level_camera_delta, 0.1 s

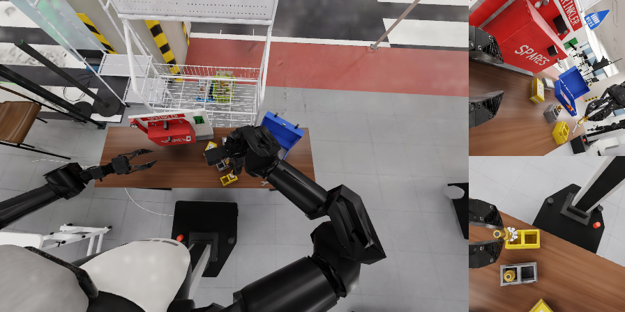R -2 668 108, -13 95 -28, -41 20 89, 16. L -398 705 185, 89 26 37, 24 41 -88, 43. Camera 854, 0 97 26, 100 0 0

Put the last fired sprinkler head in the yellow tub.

R482506491499490502484 L500500500500500500501
